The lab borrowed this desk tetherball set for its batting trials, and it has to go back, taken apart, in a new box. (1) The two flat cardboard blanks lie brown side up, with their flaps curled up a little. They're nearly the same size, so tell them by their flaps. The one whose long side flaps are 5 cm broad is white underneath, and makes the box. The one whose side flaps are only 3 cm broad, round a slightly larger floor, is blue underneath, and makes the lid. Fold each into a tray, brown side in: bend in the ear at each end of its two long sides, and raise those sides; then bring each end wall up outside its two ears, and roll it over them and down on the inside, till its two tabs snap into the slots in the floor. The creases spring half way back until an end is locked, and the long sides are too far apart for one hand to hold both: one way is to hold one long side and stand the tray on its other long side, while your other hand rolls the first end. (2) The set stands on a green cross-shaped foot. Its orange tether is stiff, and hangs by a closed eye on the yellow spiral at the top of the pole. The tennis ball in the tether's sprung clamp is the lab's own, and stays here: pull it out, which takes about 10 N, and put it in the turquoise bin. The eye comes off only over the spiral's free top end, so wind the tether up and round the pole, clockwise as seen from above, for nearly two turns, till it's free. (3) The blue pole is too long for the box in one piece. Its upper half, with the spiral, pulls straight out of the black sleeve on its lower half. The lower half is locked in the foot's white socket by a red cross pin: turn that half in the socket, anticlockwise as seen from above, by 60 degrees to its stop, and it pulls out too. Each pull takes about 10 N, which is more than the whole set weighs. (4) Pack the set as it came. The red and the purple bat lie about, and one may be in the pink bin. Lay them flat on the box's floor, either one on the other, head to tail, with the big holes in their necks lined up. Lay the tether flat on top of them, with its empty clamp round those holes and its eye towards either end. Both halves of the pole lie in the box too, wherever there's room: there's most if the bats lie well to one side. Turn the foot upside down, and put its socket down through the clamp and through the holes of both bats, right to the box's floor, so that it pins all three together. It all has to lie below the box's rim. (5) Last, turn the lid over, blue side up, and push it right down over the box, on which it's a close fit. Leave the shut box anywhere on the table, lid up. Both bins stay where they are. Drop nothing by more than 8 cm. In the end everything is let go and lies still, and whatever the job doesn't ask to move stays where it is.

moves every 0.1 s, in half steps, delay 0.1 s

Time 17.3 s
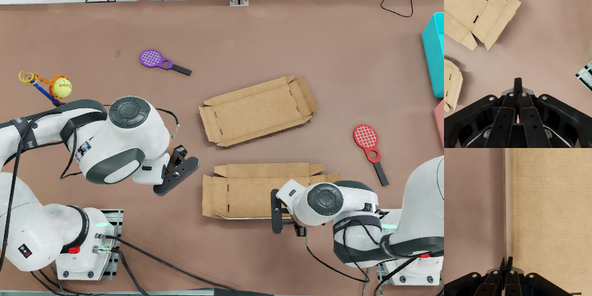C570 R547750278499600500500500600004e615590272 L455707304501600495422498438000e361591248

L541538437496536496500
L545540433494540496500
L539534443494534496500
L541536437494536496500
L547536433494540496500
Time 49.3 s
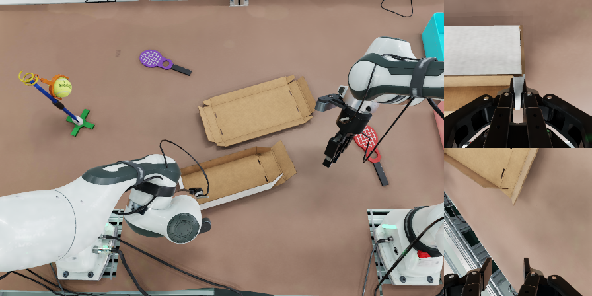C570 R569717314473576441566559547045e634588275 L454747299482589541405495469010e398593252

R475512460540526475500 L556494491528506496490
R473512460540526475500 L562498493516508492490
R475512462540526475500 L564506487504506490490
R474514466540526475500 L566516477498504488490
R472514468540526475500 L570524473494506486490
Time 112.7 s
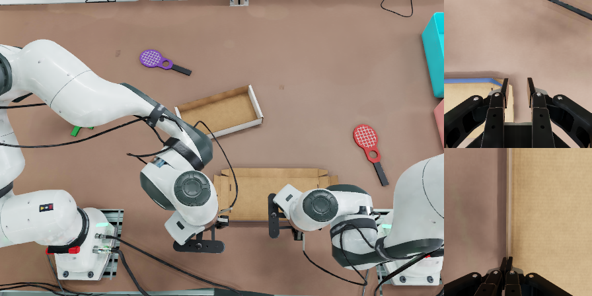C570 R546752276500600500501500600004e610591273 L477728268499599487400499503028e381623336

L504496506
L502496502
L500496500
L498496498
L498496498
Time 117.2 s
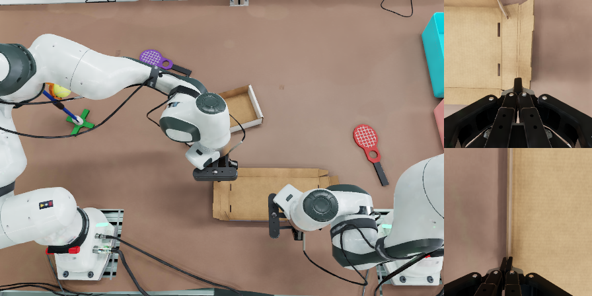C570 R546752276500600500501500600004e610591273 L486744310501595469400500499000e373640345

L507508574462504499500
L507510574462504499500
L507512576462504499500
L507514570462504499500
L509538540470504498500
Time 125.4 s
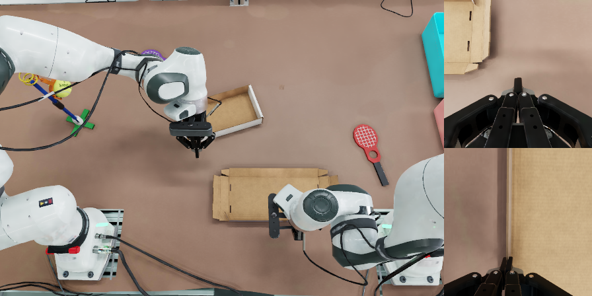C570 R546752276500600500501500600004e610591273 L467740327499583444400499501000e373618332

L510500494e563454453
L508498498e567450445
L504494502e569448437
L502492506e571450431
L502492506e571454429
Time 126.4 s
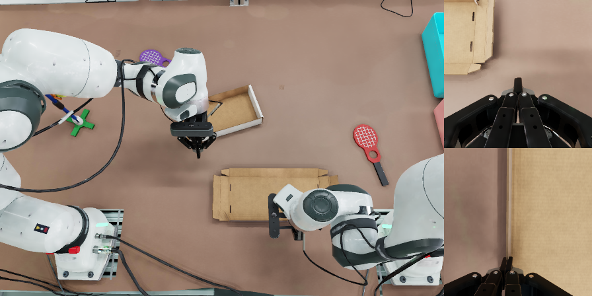C570 R546752276500600500501500600004e610591273 L469740327499583444400500501000e397604311

L500504498
hold
L500504504
L504504502
L506504498
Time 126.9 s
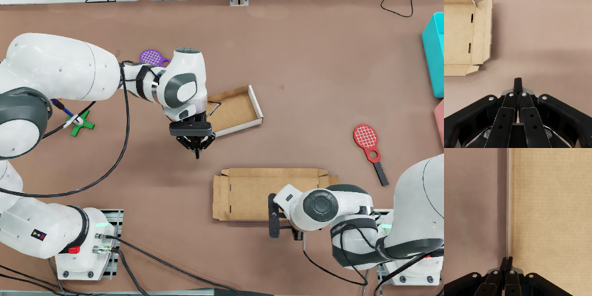C570 R546752276500600500501500600004e610591273 L468740327499582443400500501000e400603309

L508504496
L506504496
L504502498
hold
hold
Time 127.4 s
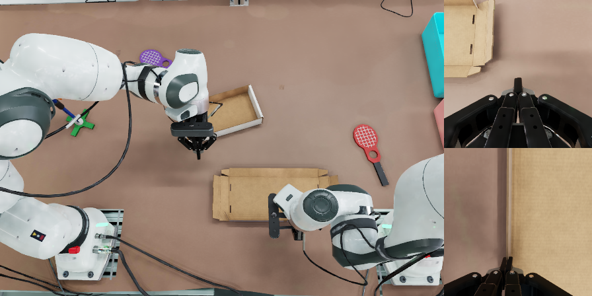C570 R546752276500600500501500600004e610591273 L469740326499582442400500501000e401604309

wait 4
L524516502
L548532507
L548534505
L564546509
L572556513
L558548515
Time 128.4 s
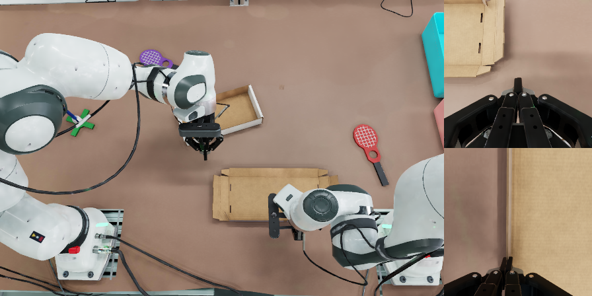C570 R546752276500600500501500600004e610591273 L476743326500581441400501501000e404608313

L556554517
L552558519506500502500
L538558517508500502500
L522558512508500504500
L508548506508500504500
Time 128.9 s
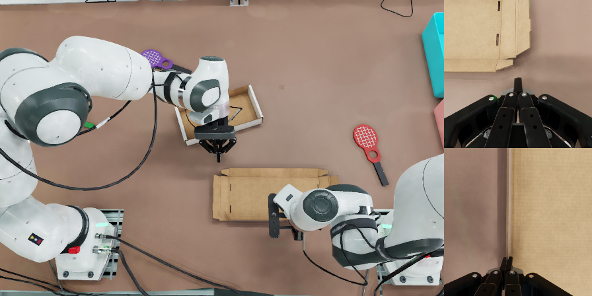C570 R546752276500600500501500600004e610591273 L486752327501580440400502500000e410616318

L500538504508502504500
L498524508508502504500
L498516510508502504500
L498510506510502502500
L498510498510502502500
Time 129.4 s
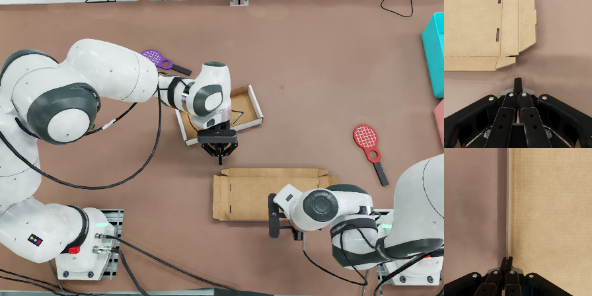C570 R546752276500600500501500600004e610591273 L486756326501580439400502500000e412619320

L498510490510502504500
L494510482508502504500
L492510478508500504500
L490510478508500502500
L494502478508500502500
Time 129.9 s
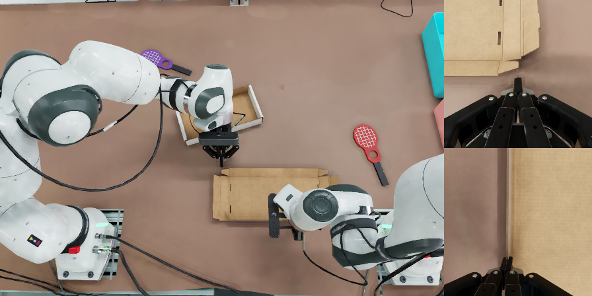C570 R546752276500600500501500600004e610591273 L487757323500580440400501501000e413619319

L498494476508500502500
L502488476508500502500
L504484478508498502500
L508480480508498502500
L512478482508498502500
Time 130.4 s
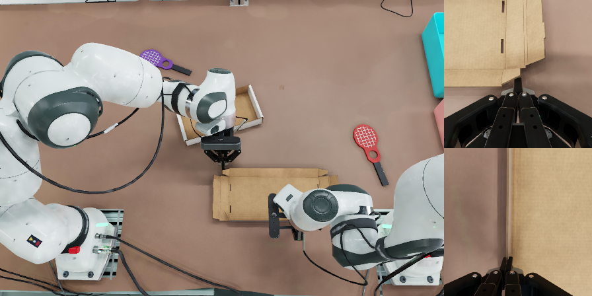C570 R546752276500600500501500600004e610591273 L489756320500580440400501502000e414619319

L518478484508498500500
L522478484508498500500
L518482488506498500500
L512486492506498500500
L490474512506498500500
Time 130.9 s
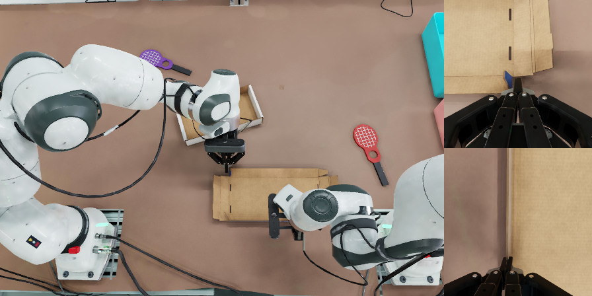C570 R546752276500600500501500600004e610591273 L492754318499580441400500502000e414617317

L470458528
L443448535
L417444539
L404448535
L418462519
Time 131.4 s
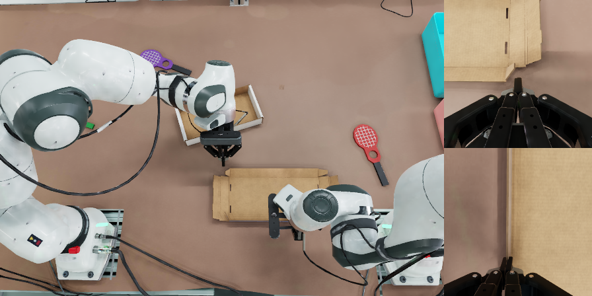C570 R546752276500600500501500600004e610591273 L488748323501581441400501500000e411614316

L426470509
L434476501
L440478499
L442480501
L448480501
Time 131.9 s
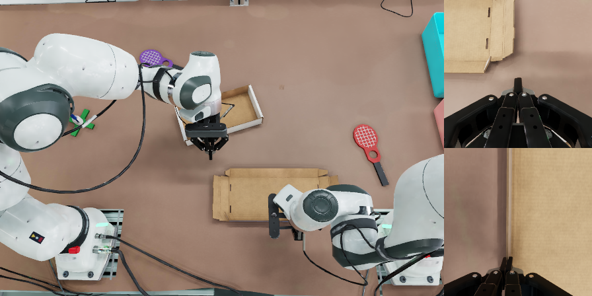C570 R546752276500600500501500600004e610591273 L478744327500581442400500500000e405609314

L452482499
L458482499
L460484497
L460484497
L460484497e470478488
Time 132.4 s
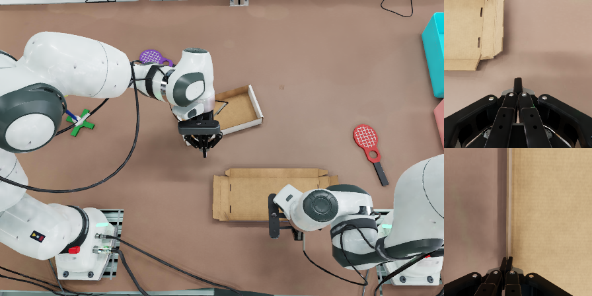C570 R546752276500600500501500600004e610591273 L473743329500581442400500500000e403607313

L464486495e472480490
L470488496
L472490494
L476492494504506502500
L478492492504506502500
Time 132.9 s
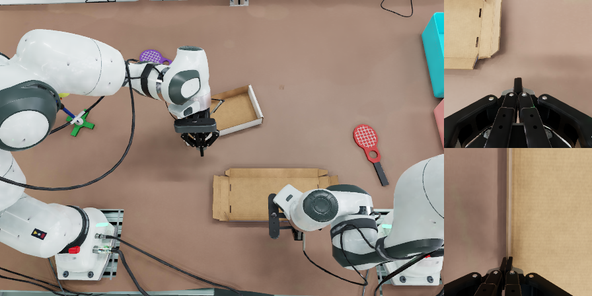C570 R546752276500600500501500600004e610591273 L471742329502581441400501498000e401606313

L478492492504506502500
L478494496504504502500
L482494500
L488498502
L496500502
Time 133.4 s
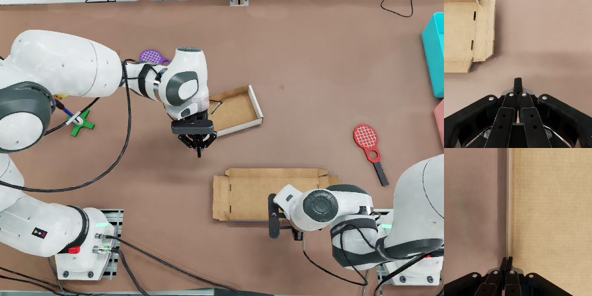C570 R546752276500600500501500600004e610591273 L469741328500581442400500501000e400605312

hold
L506504500
L506506502
L506506502
L504506502
L504506502
L504506502
L504506502
L504504502
L504504500
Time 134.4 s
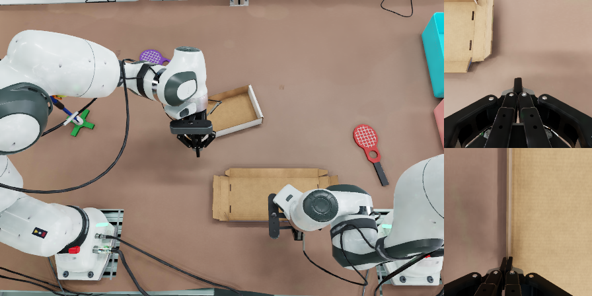C570 R546752276500600500501500600004e610591273 L468740328500582443400500501000e399604311

L504504500
L504502500
hold
hold
hold
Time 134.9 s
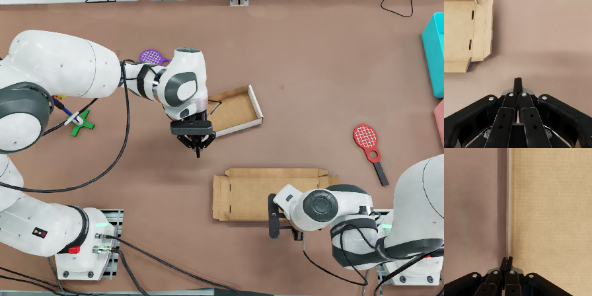C570 R546752276500600500501500600004e610591273 L468741328500582442400500501000e399604311

hold
R500490504492500500496 L504498502500500500526
R502480506484500500496 L504498502500500500526
R502470508476498500496 L502498502500500500523
R502460508474498500496 L502500502500500500509
R502442512466498502496
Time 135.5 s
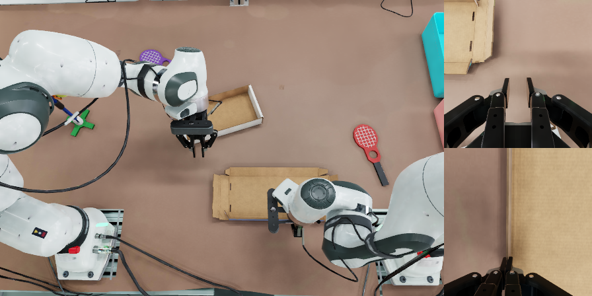C570 R546752277501600492501508600004e611591273 L469741328500582443400500501026e399604311

R502426512458500503496
R502416518450500505496
R502412522448500505496
R500414526446500507496
R496420526444502507496
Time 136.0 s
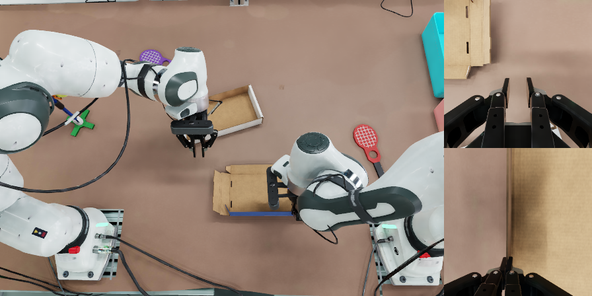C570 R547742282503594466501534594004e616590275 L469741328500582443400500501026e399604311

R492422528444502507496
R488426532444502509496
R481434536442502509496
R477442538442502507496 Le490500506
R473448544440502507496 Le490500508
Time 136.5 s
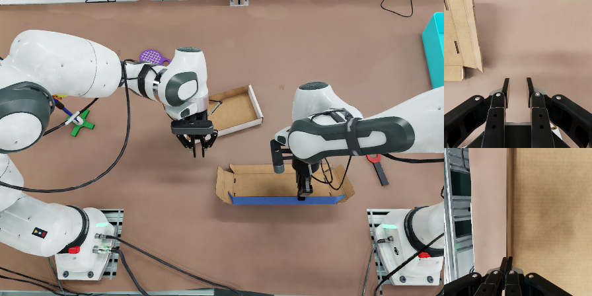C570 R550728291502578437502563578004e617591283 L469741328500582442400500501026e399605312

R471452548440502507496
R469460550442502507496
R469466552446502507496
R469470554448502507496
R467472556450502507496
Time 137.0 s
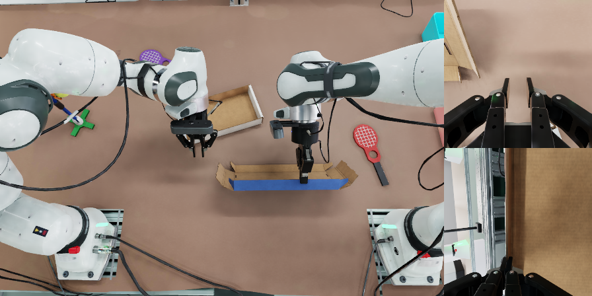C570 R550719301502552415503585552004e607599298 L468741329500582442400500501026e398605312

R467476558450504507496
R467478562450504507496
R469492562446504507496
R469504560444504507496
R467522552448504507496
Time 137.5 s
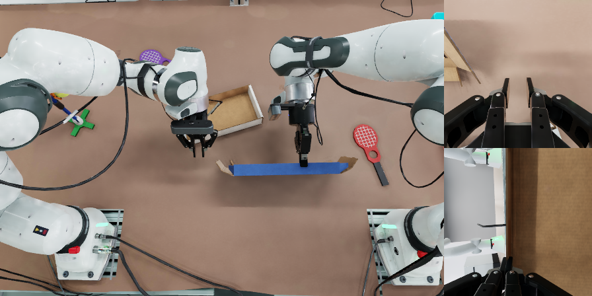C570 R550715312502524403503597524004e598614315 L469741328500582442400500501026e398605313

R465536542452504507496
R462540525468506510496 L484494494490488498500
R462536513482506508496 L470486490480476496500
R462532505498506508496 L460480483472464494500
R462524501510504508496 L450474475464460491500
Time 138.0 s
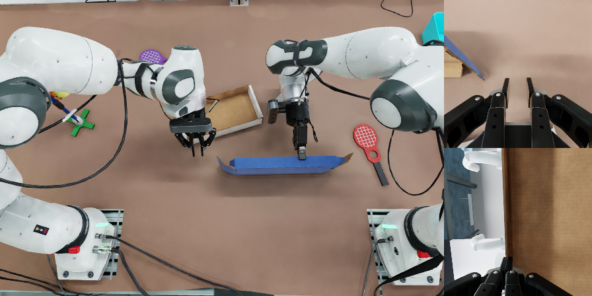C570 R551721318502499400504600499004e594633329 L467741329504580440400500494026e396605313

R462536501524506508496 L458474471464460489500e446492509
R462546499530506506496 L470476470464462487500e450494511
R464546497530506506496 L486478472474472488500
R468552494530504504496 L502488474478478490500
R470556492530504504496 L516494474482484490500
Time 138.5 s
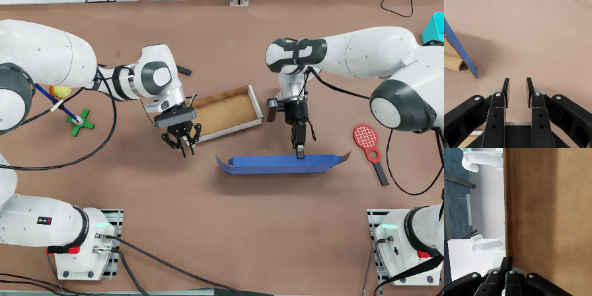C570 R550721319501502400503600502004e594633329 L460739328522567429405499470026e389605317

R474560490530504504496 L524496474484486490500
R474564492532504502496 L526498478484488492500
R476566494532504502496 L524498484486486492500
R476570496532504502496 L526498490486484492500
R476572496532504502496 L524498494488486492500e486514520
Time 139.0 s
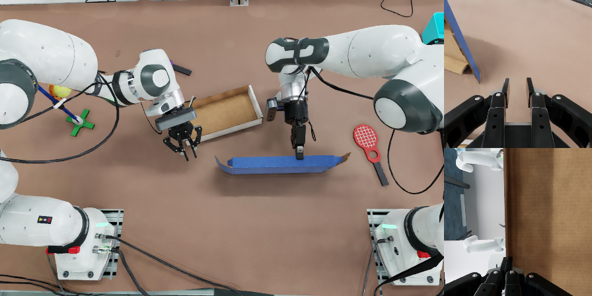C570 R549721319501506400503600506004e594631328 L463740326528561426407499463026e388607320

R476572498530504502496 L518496498492490492500e486510516
R476572500528504502496 L516494500494492494500
R476572502528504504496 L514494500496494496500
R476572502526504504496 L512494500498494496500
R476572502526502504496 L512494498
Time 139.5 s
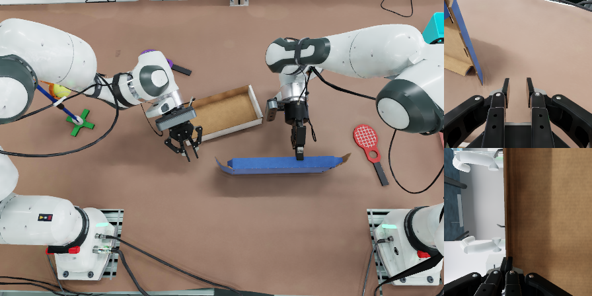C570 R549721318501508400503600508004e595629327 L464740325532558425408499460026e386609322

R476572502526502502496 L510494498
R476572502526502502496 L506496498
R476572502526502502496
R476572502526502504496
R476572502526502504496
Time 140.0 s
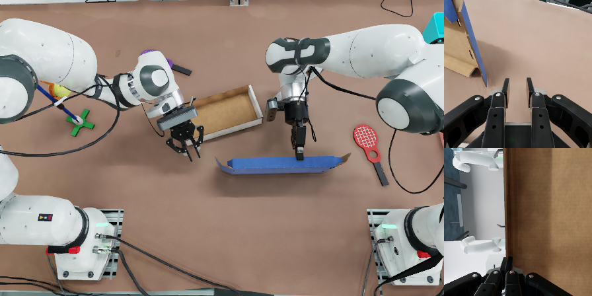C570 R549721318501508400503600508004e595629327 L466740325534557425409500458026e386609322

R476572502526502502496 L496500498
R476572502526502502496 L496500498
R476572502526502502496 L496500498
R476572502526502502496 L496500498
R476572502526502502496 L496500498
R476572502526502502496 L496500498
R476572502526502504496 L496500498
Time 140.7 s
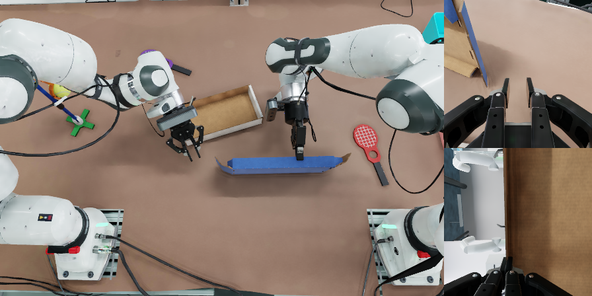C570 R549721318501508400503600508004e595629327 L466740325535557425409500458026e386609322

R476572502526502502496
R476572502526502502496
R476572502526504502496
R476572502526504504496
R476572512526504502496 L514496502506498502500
R476572524526504502496 L530494504510494502500
R476572534526502504496 L542496481510496502500
R475572544526502504496 L547498457506498502500
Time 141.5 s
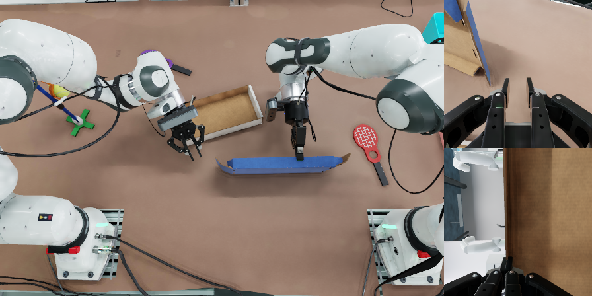C570 R549721318501508400503600508004e595629327 L468740326537559428410502456026e387608322

R475572540526502502496 L555500461
R476574534524502502496 L562500477
R476574524522502502496 L570500497
R476574518520502502496 L578498509
R476574516520502502496 L582500513498494504500
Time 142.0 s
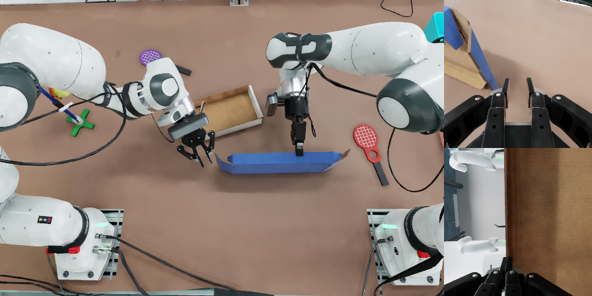C570 R549720321500511401502599511004e595629327 L477739321536561430410504457026e390607319

R476574516520502502496 L584504513496490502500
R476574516520502502496 L580508507494486502500
R476574516520502502496 L576508505492484500500
R476574516520502502496 L560508503492488500500
R476574516520502502496 L546506501492492500500
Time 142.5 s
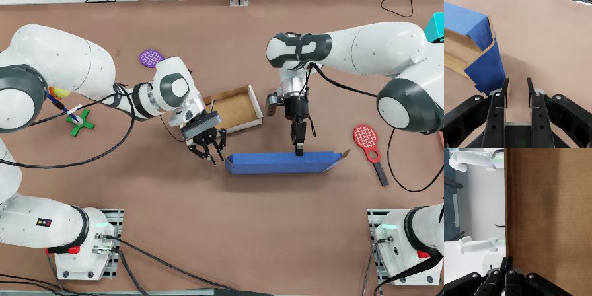C570 R549720322500511401502599511004e595629327 L486739322540562433412504452026e393609320

R476574516520502502496 L536504503492482500500
R476574516520502502496 L532504506492468500500
R476574516520502502496 L524504508494458500500
R476574516520502502496 L508504508496456500500
R476574516520502502496 L496500508498456498500
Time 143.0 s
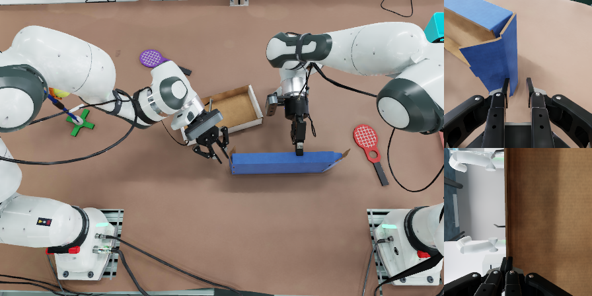C570 R549720322500511401502599511004e595629327 L490740324551560439422504438026e392609320

R476576514520502502496 L488494506498458498500
R476576514520502502496 L488492502500472500500
R476576514520502502496 L492490498500486502500
R476576514520502502496 L516488496500488500500
R476576514520502502496 L536488495500486500500
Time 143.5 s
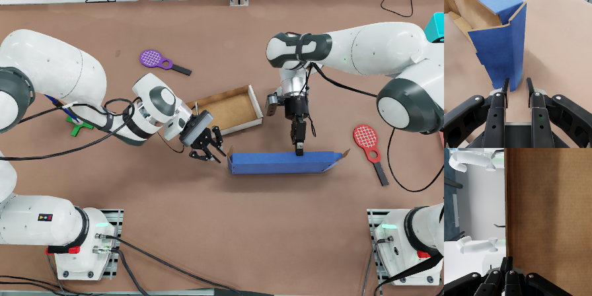C570 R549720322500511401502599511004e595629327 L488741325564560452438504422026e389606318

R476576514520502502496 L542490491500486498500
R476576514520502502496 L542492489498492498500e504508510
R476574514520502502496 L538494489e504512514
R476576514520502502496 L536494491
R476574514520502502496 L538494491494500496500
